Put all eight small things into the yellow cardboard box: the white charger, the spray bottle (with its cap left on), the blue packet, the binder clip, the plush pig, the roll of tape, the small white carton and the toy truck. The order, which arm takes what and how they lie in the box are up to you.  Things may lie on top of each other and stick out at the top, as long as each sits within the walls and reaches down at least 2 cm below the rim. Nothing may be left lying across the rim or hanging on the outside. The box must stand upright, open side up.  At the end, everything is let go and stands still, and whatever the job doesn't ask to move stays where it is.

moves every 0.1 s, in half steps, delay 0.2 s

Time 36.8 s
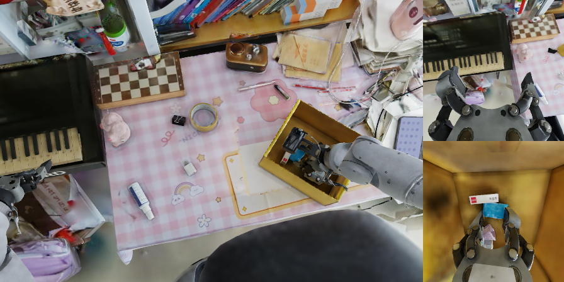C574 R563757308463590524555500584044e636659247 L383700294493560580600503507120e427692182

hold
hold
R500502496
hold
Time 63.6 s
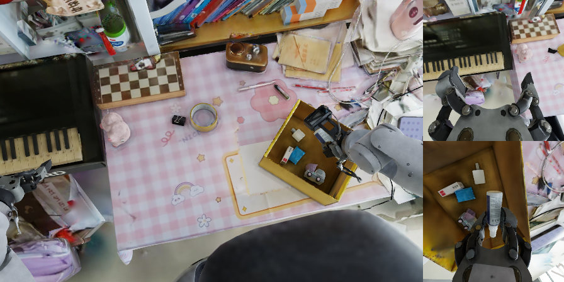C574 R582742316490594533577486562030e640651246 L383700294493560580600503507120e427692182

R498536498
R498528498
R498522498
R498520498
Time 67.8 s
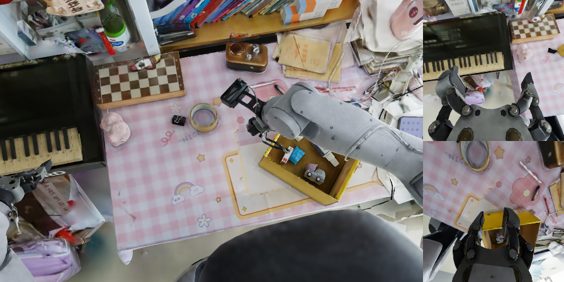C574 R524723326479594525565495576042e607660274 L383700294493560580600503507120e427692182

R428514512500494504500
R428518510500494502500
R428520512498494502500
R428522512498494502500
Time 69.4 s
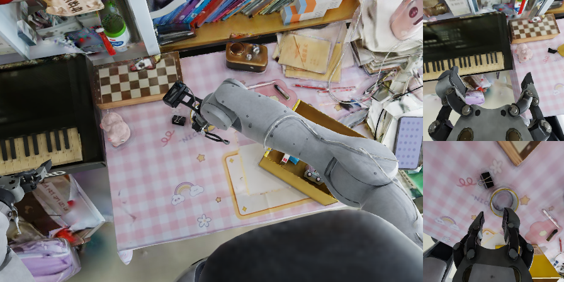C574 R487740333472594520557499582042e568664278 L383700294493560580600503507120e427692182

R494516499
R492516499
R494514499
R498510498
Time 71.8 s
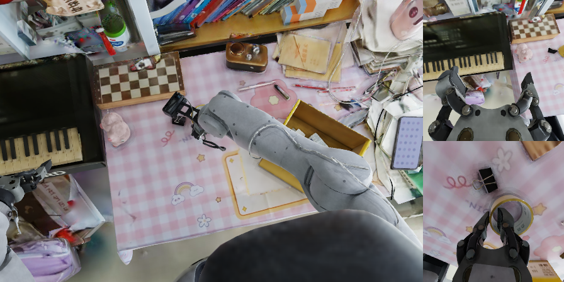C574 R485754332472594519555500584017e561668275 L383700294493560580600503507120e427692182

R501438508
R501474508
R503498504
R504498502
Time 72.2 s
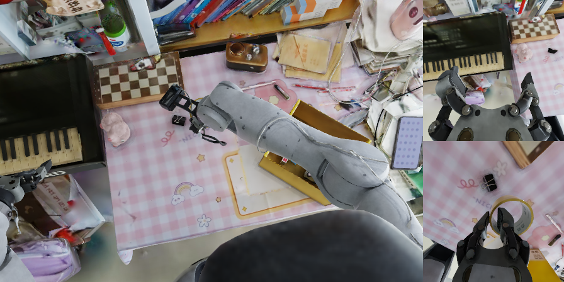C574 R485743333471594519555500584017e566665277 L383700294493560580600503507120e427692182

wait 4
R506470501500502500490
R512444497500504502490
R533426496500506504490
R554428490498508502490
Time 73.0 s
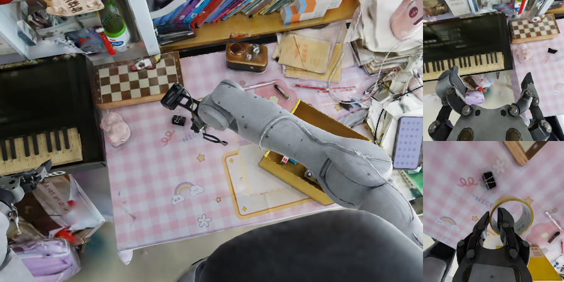C574 R486738332472594519556500583017e570664278 L383700294493560580600503507120e427692182

R564442489498510502490
R562454489500508502490
R564468488500508502490
R566472488500508502490
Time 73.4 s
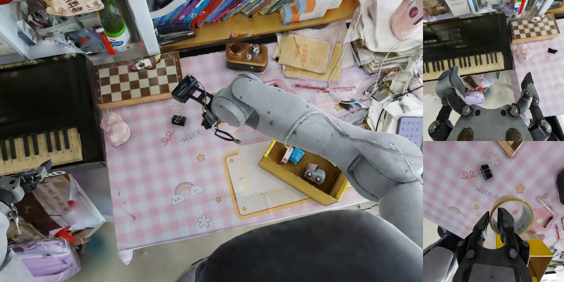C574 R495727329472594519561502580017e581661280 L383700294493560580600503507120e427692182

R568476486498510502490
R569482482498510502490
R571484482498508502490
R571488482496508500490e569480482
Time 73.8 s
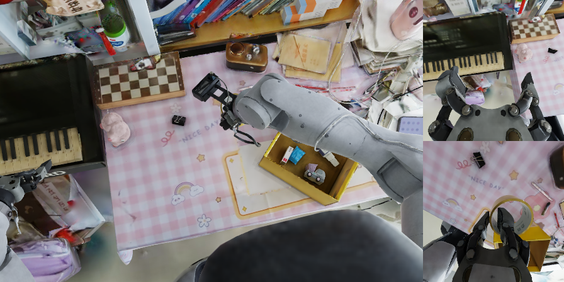C574 R508721327472594520565504576017e595660278 L383700294493560580600503507120e427692182

R572490484498510500490e567478480
R572490486500510500490
R572494484498510502490
R573496482498510502490
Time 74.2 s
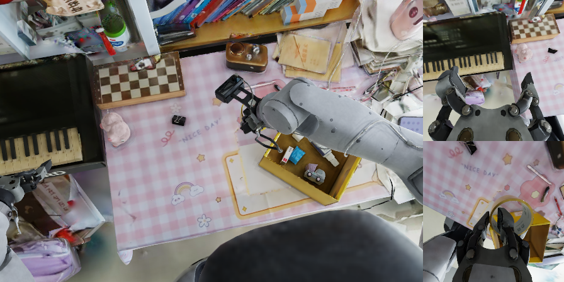C574 R521719323472594520570505571017e608657275 L383700294493560580600503507120e427692182

R573500482498510502490
R573504482498510502490
R573508482498510500490
R573510482498510500490
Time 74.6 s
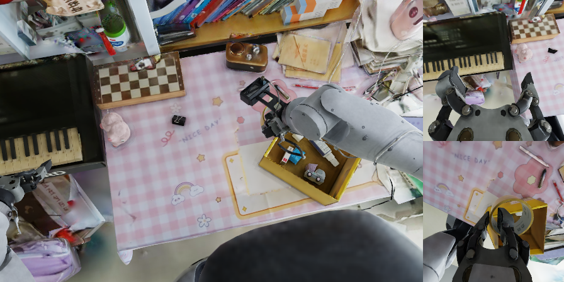C574 R536718319472594520575508566017e621655267 L383700294493560580600503507120e427692182

R571512482498510502490
R573514482498510502490
R573518481498510500490
R571520480498510500490
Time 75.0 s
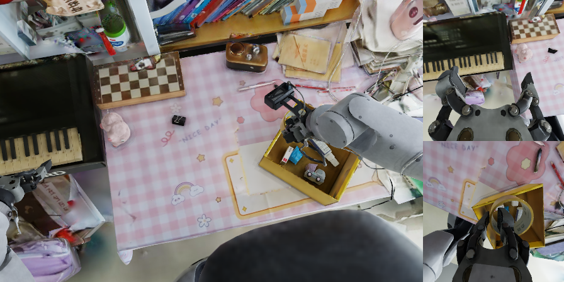C574 R548719316473594521578509561017e630653260 L383700294493560580600503507120e427692182

R569524480496508502490
R571526482496510502490
R571532482498510500490
R567536482498508500490
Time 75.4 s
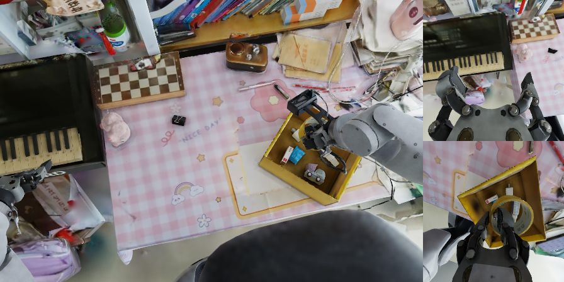C574 R561723312473594521582511556017e638650251 L383700294493560580600503507120e427692182

R559546481496508500490
R554550484496508500490
R536534488496506500490
R521534492
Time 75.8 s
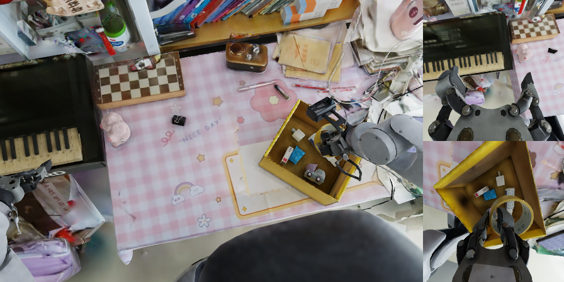C574 R573731309473594521585513551017e642646244 L383700294493560580600503507120e427692182

R508538497
R509544495
R505536495498502500490
R502528496
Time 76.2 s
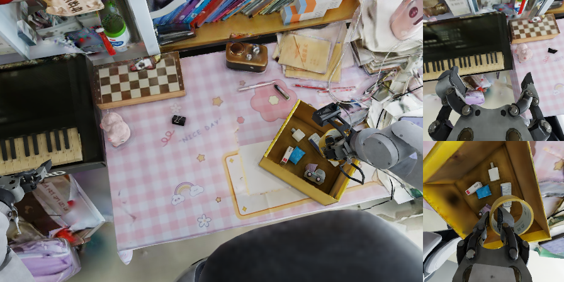C574 R576736309474594521586513550017e643647242 L383700294493560580600503507120e427692182

R500522496
R502520498
R502518498
R502518496
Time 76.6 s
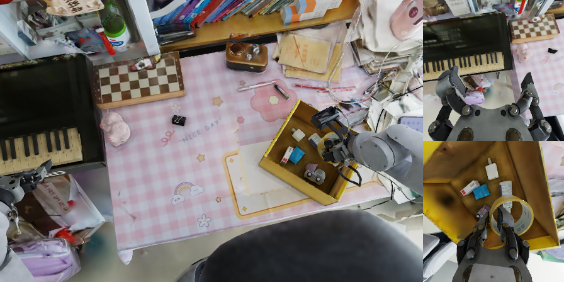C574 R577741308474594521586513549017e642648243 L383700294493560580600503507120e427692182

R500518496
R500516498
R500510498500500502514
R498506498500500502514
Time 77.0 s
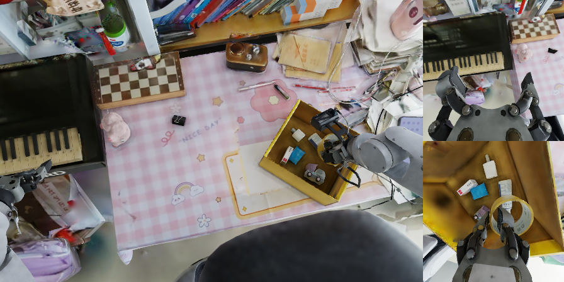C574 R578744308474594521586513549017e642649243 L383700294493560580600503507120e427692182

R500504498500502500512
R502504498
hold
hold
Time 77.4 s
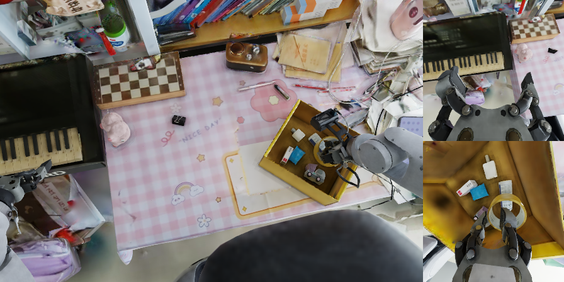C574 R578744308474594522587513548029e642649243 L383700294493560580600503507120e427692182

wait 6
R500474500 L523500511496502500489
R500448500 L544500523492502501489
R501426510 L553496530492504501481
R504420515502500498500 L551496528494506499487
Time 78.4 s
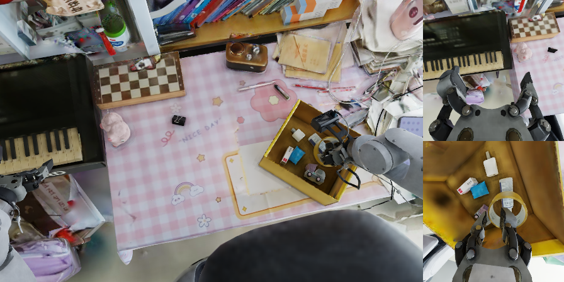C574 R578742307474594520587514548029e642648243 L385701295493562578600502507114e427692183

R506424515 L544498523494504499492
R512426522502500496500 L544498523494504501487
R521428527 L545498526494504501488e482492512
R522428531504502497500 L543498525494504501492e476488511
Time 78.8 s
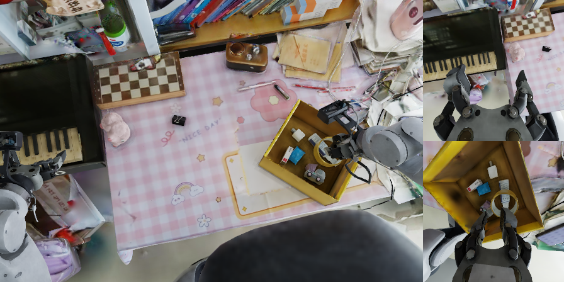C574 R579727308476595520587512548029e644643240 L395701300495567574600503504096e427692188

R530436538504502497500 L547502526492504501487
R535442542502502496500 L553506528492504501487
R530458538 L542502523494504501491
R528464538502502496500 L545506526494504499491e480488520
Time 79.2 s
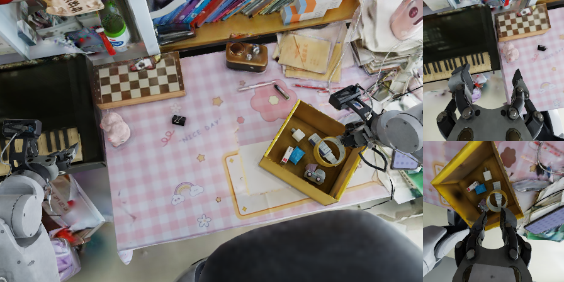C574 R584716313478595521587510548029e645641240 L403702304496570571600503502081e424691190

R532464538 L553510530492504499493e477484525
R537460547502502496500 L563516532488506501495
R538464549503502494500 L562514534488506503500
R538468549 L564514536490506501500
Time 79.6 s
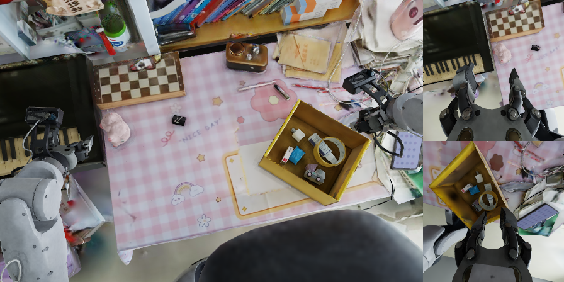C574 R592709321482596521588507546029e644641242 L414704310498575566600503500070e423690197

R538468549502502496500 L564516536490506499500e491486543
R546476554503504494500 L553514528492504499500e484482534
R546484556503502494500 L540512523494504503500
R550488556 L538512521494504501500
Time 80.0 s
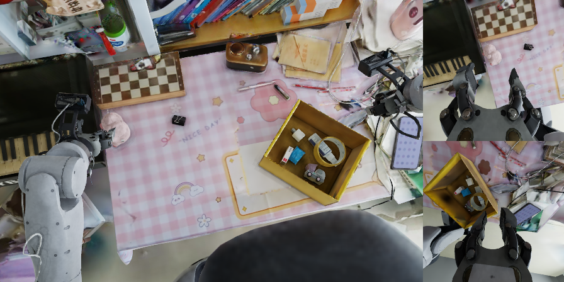C574 R600704329486597522589503546029e642641245 L425707316500579561600502497070e423689204

R531490542500502498500 L528508515
R512492522 L536510520494502499500e490484529
R495496507 L549516528490502501500e493480543
R498496502 L560520533490506503500
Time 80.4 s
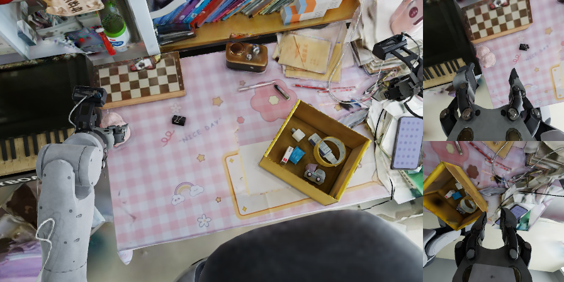C574 R608703337489597522590500544029e640643249 L432710319501582558600503495070e423687210

R498496502 L560520533490506501500
R500496502 L561522531490504501500
R498496502e502486500 L558522533490504501500e516482550
R498496502e502486500 L561526531490506501500e514478550
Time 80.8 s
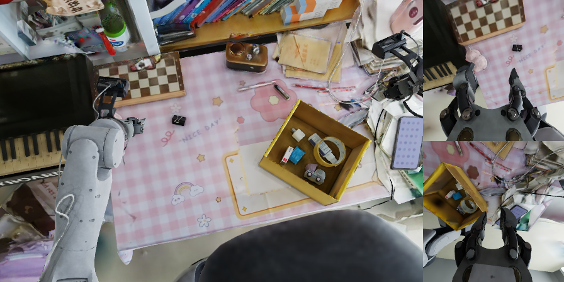C574 R608703338489597522590500544029e640642250 L443714325502586551600503492070e425685219

R502494504 L555530531490504501500
R502494504 L557534529490504499500
L555536529490504501500
L549540528492504501500e529482542
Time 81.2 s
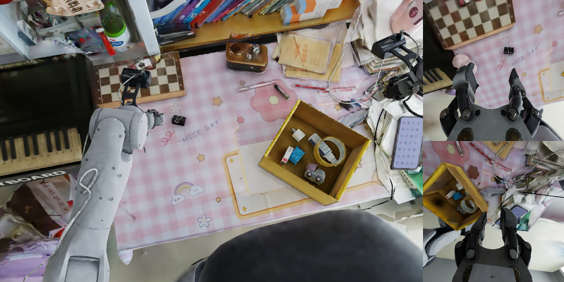C574 R608702338489597522589500545029e640641250 L456721332503590544599502489070e431681230

L549544526492504501500e527480540
L540552521492504501500
L538552519492504499500
L521534509
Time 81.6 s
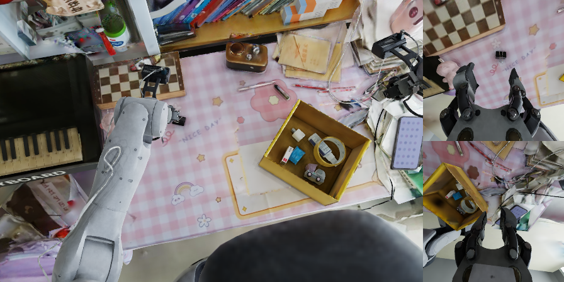C574 R608702338489597522590500545029e640641250 L464729336504592539599502486070e436679236

L513530506496500500500
L509532507498502500500
Re502488500 L510536503496502502500
Re502486500 L508528503
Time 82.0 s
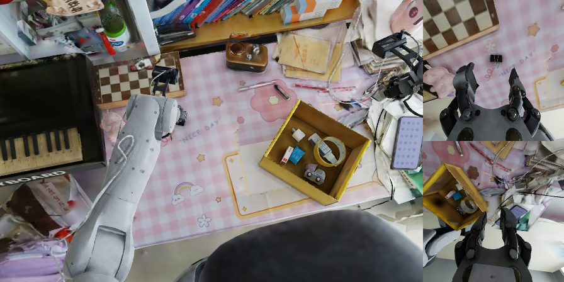C574 R608702338489597522590500544029e640641250 L468737338505593536599501485070e442678240

L507522505
L506518503498502500500
L504514502
L504510502
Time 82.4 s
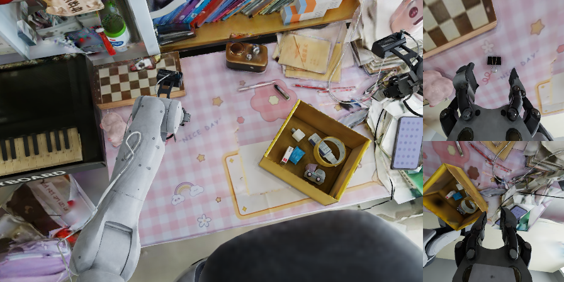C574 R608702338488597523589500545029e640639250 L469744339505594534599501484070e445677241

L506512503
L506514503
L504510500498502500500
hold
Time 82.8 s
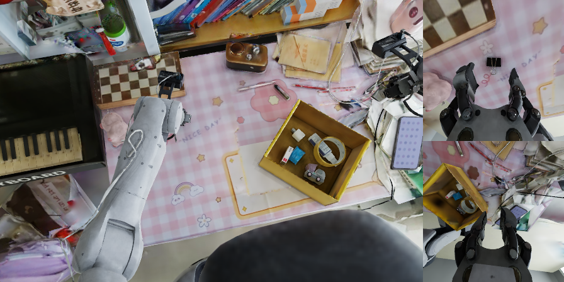C574 R608702338488597522589500545029e640639250 L470746339505594533599501484070e446677242

hold
hold
hold
hold
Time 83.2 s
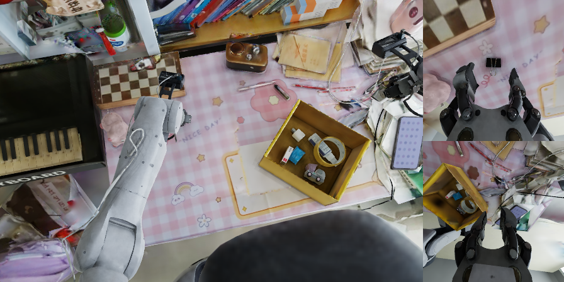C574 R608702338488597522589500545029e640639250 L470747339505594533599500483070e447676243

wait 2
L502530502
L503560504
L502576500498498502500
L498548500
L498516500498500502460
L498500502500500500460
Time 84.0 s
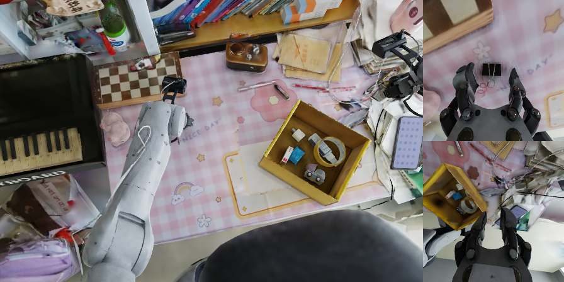C574 R608702338488597522589500545029e640639250 L471757340505594533599500484070e451675244

L500498502502500500460
L498500500502500500460
L496504498500498502460
L494504497500498502460
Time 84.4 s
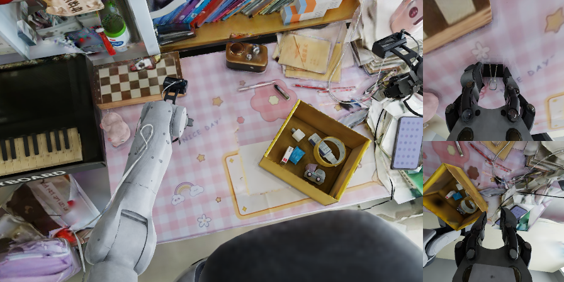C574 R608702338488597522589500545029e640639250 L471758340505594533599500483042e452674245

L498486498
L498466500
L496438502
L496418500
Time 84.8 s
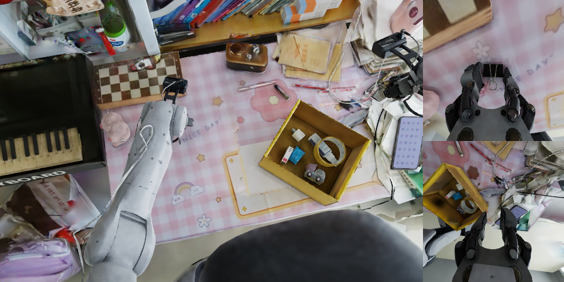C574 R608702338488597522589500545029e640639250 L471754340504594532599501484042e451675244

L500444504
L500484502
L496504498
L496504498
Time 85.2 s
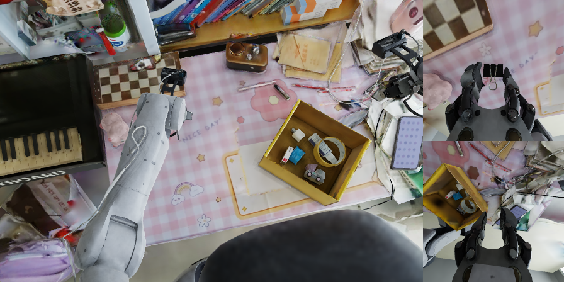C574 R608702338488597522589500545029e640639250 L471744340504594533599501484042e447675243

L496504498
L496502498
L496502498
hold
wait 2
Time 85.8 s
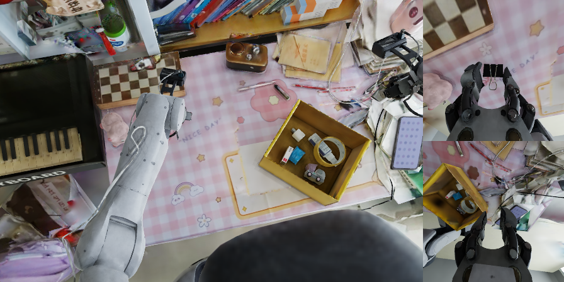C574 R608702338488597522589500545029e640639250 L471744340504594533599501484042e447676243

L508478497500502498490
L519452494500504498490
L537440492504508497490
L552446488505510495490
L560460483505510495490
L562470483504510497490
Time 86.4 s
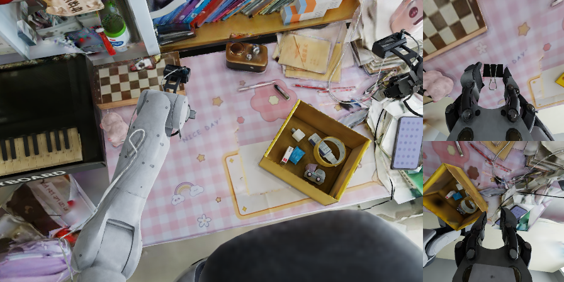C574 R608702338488597522589500545029e640639250 L476735338507594533598499481042e445676242

L567476482502510496490
L567478480504510497490
L567482480504510497490e502502498
L567486478504512497490e502498502
